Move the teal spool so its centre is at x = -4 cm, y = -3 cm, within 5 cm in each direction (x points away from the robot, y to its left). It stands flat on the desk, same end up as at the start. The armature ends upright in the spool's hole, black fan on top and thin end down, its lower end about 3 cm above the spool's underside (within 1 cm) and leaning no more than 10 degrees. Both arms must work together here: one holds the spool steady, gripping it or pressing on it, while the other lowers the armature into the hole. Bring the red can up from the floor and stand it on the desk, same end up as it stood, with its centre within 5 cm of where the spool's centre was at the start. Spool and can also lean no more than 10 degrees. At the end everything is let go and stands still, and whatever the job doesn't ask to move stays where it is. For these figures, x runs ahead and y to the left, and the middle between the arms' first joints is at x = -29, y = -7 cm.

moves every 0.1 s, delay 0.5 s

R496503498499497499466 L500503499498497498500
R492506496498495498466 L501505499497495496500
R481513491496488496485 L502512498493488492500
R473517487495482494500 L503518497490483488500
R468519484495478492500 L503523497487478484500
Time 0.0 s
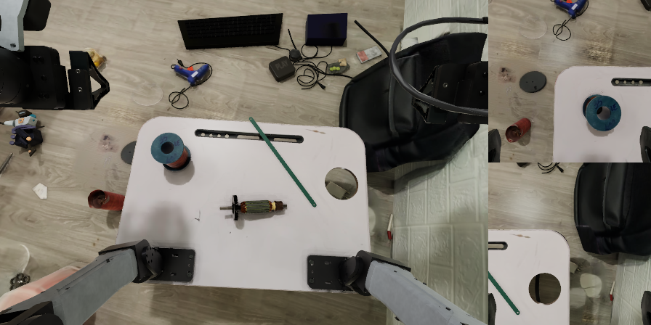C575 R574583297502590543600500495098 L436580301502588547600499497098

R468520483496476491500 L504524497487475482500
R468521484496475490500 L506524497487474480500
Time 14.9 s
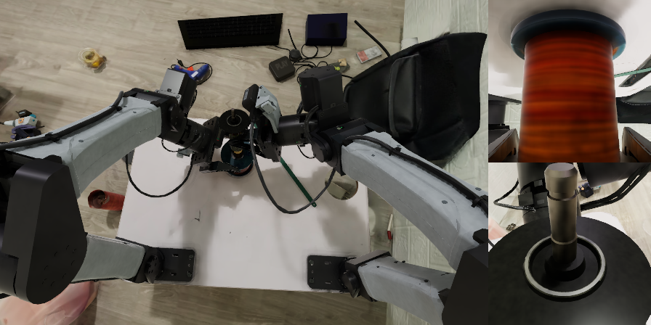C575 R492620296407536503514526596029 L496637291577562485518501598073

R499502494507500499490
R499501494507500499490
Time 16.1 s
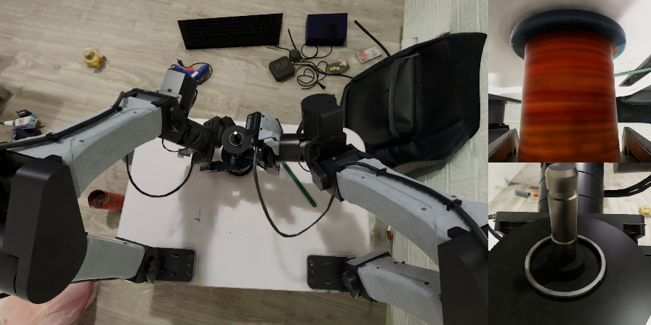C575 R493626292406532510511502599029 L497637291577562485518501598073

R499505495
R499505495
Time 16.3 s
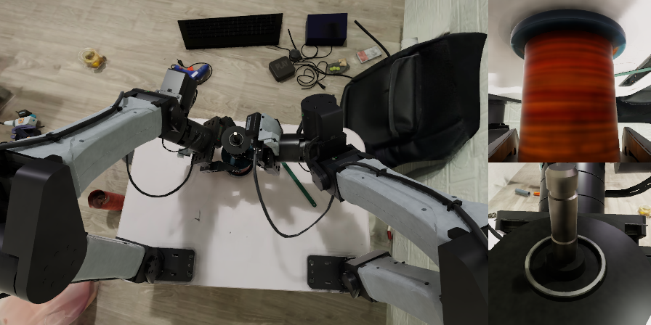C575 R493626292406532510511501599029 L497637291577562485518501598073

R499505496
R499505495
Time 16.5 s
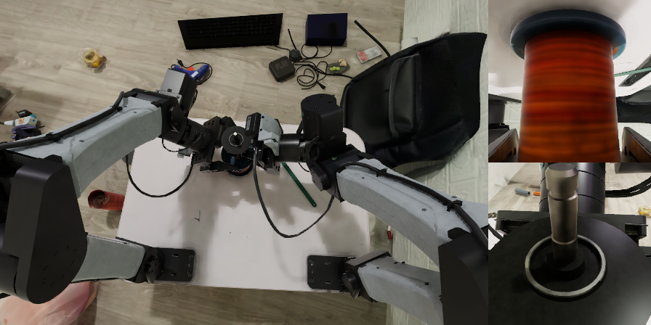C575 R493626292406532510511501599029 L497637291577562485518501598073

R499505496
R499505496
R499505495
R499505496
R499505496
R499505496
R499505496
R499505496
R499505496
R499505496
R499505497
R500505497
R501505498
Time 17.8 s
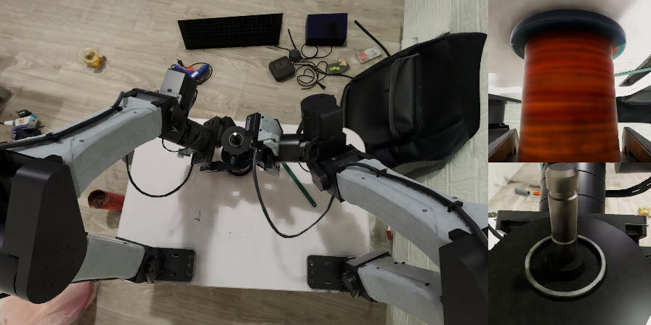C575 R493626292406533511511501599029 L497637291577562485518501598073

R501505498
R501505498498500499536 L499501499500501501526
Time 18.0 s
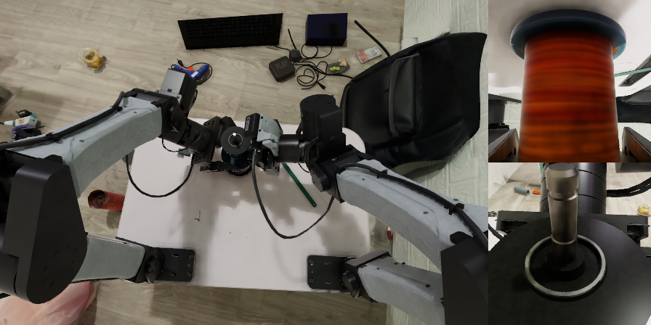C575 R492626292406533511512501599029 L497637291577562485518501598073

R501505498498500499536 L499502499500501501526
R500504498499500500527 L499501500500501501522
